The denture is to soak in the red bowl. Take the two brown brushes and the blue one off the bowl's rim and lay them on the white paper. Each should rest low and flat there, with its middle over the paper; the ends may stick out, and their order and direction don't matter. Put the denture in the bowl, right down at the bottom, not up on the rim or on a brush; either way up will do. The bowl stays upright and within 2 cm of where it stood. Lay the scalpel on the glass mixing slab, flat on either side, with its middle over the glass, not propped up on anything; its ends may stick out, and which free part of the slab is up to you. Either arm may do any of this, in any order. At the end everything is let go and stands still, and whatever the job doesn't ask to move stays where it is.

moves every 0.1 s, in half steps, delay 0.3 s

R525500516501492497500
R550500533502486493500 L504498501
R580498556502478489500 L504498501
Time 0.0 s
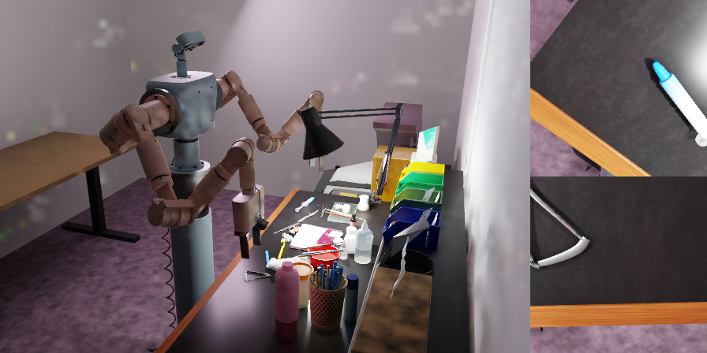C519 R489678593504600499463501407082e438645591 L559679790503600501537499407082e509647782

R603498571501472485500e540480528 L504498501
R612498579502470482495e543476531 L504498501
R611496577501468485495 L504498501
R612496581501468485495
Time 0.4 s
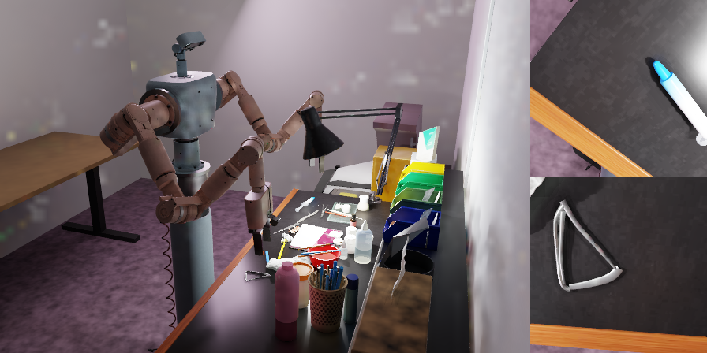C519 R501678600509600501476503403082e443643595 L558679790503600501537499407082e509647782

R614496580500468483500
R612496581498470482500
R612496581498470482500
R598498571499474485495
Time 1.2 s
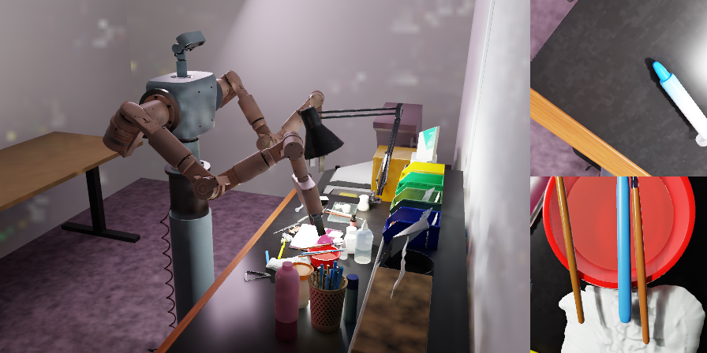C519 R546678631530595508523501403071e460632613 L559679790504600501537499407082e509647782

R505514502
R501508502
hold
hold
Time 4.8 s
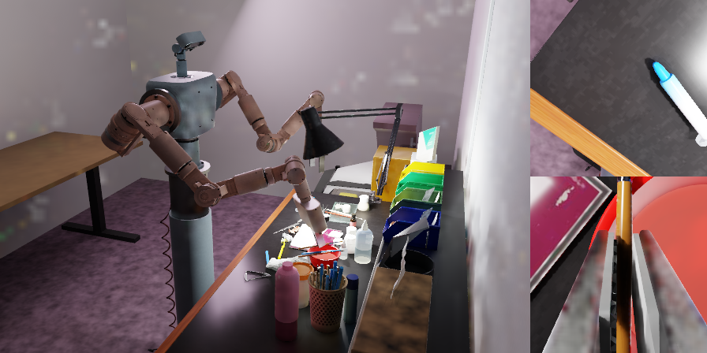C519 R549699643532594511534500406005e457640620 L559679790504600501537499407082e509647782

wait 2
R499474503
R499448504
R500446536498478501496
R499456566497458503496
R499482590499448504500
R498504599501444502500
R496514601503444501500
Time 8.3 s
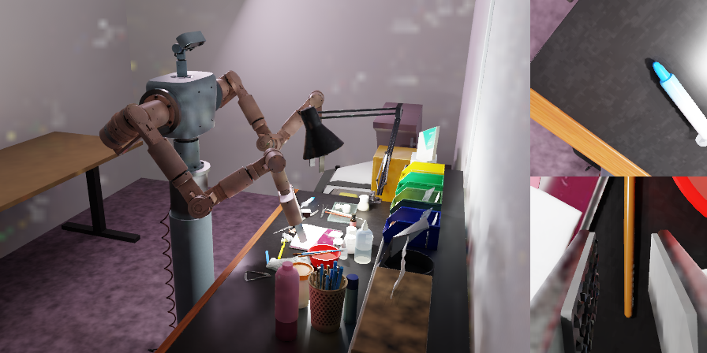C519 R534698649534594501504500400019e448651624 L559679790504600501537499407082e509647782

hold
R508522497
R515544495
R512546498
R511540500
R508530499
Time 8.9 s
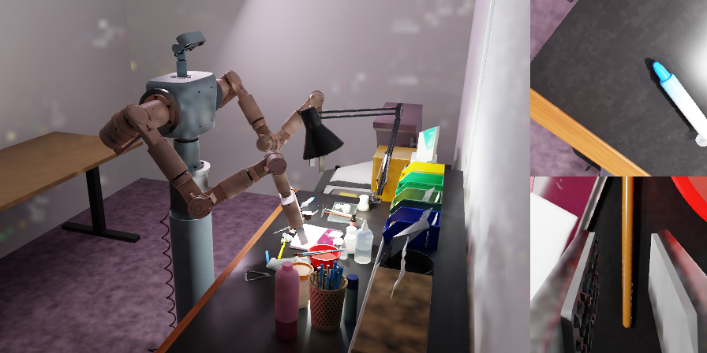C519 R535701649534594501504500400019e447652625 L559679790504600501537499407082e509647782

R506522500
R504514501
R504510501
R503506501
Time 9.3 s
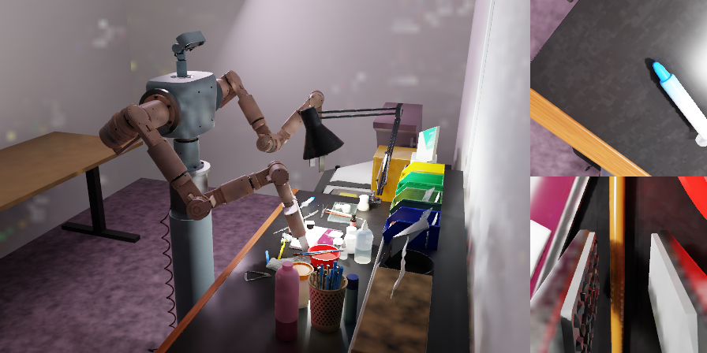C519 R537709647534594500503499400019e446653625 L559679790504600501537499407082e509647782

hold
hold
hold
R499502503
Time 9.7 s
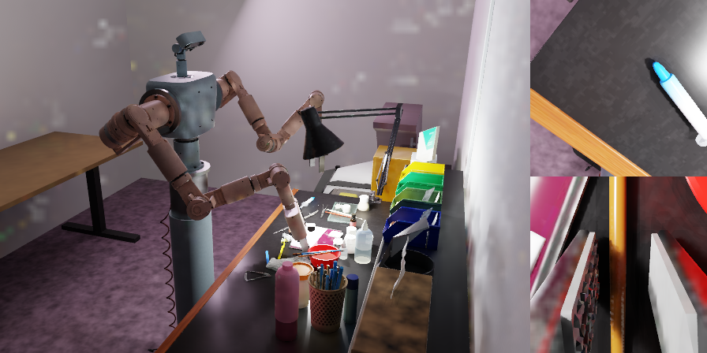C519 R538711647534594500503499400019e446653626 L559679790504600501537499407082e509647782

R499504504
R499502504500500500481
R501502502500500500481
hold
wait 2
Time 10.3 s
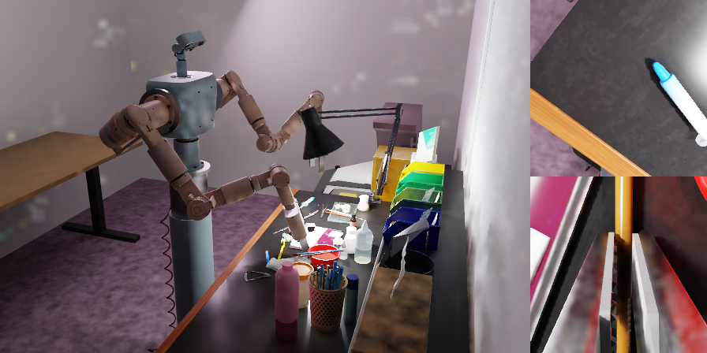C519 R538711648534594500504499400005e446653626 L559679790504600501537499407082e509647782

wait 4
R491476505
R483454511
R489446521501486502496
R494446530499472504496
R504462535498462505496
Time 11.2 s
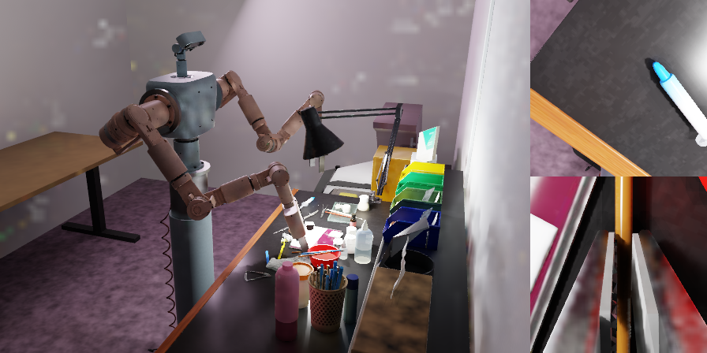C519 R536709649533594500503499400005e447653626 L559679790504600501537499407082e509647782

R514480538498452505496
R517488536499450504496
R519492536501450502496
R519494536503450501496
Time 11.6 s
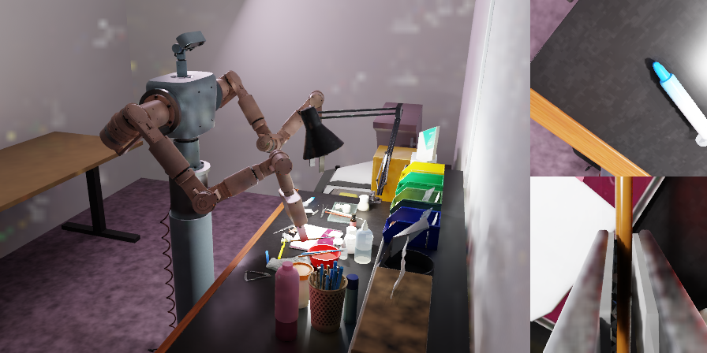C519 R535700655529596507528499404005e451648625 L559679790504600501537499407082e509647782

R517494536503452501496
R519492536504452499496
R520494537506450498496
R517504536505452496496
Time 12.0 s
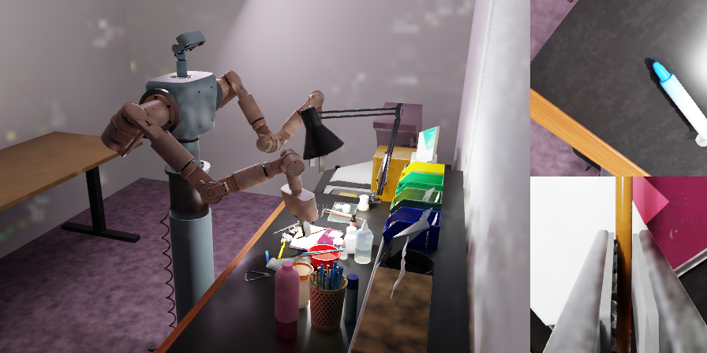C519 R539699663522596518563500422005e458640625 L559679790504600501537499407082e509647782

R517510534505456496496
R511526526506470498496
R509536518504484499496
R505530509502492499496
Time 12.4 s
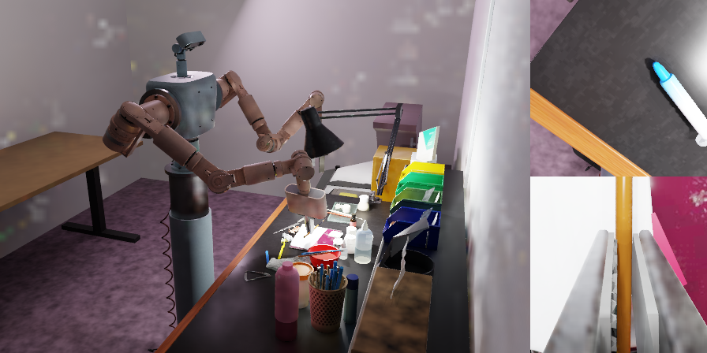C519 R542700670515595528588500452005e463633628 L559679790504600501537499407082e509647782

R499522504
R500514500
R500510500
R500504500
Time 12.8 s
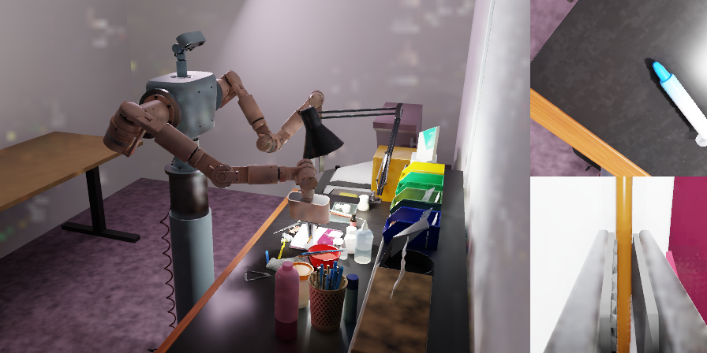C519 R544707673512594532593501463005e465629631 L559679790504600501537499407082e509647782

hold
hold
hold
hold
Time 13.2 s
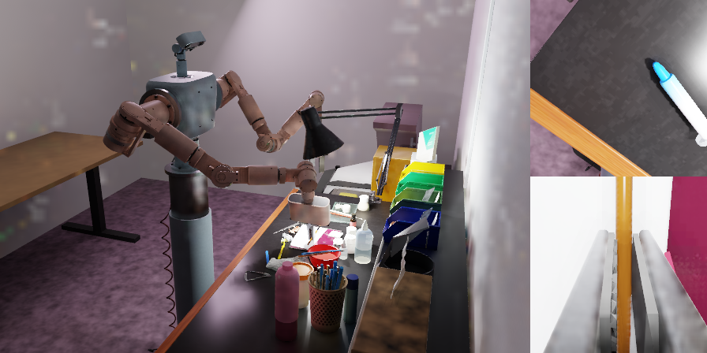C519 R544708673512594532593500463005e465629631 L559679790504600501537499407082e509647782

R502500499500500500514
R500500500500500500513
hold
hold
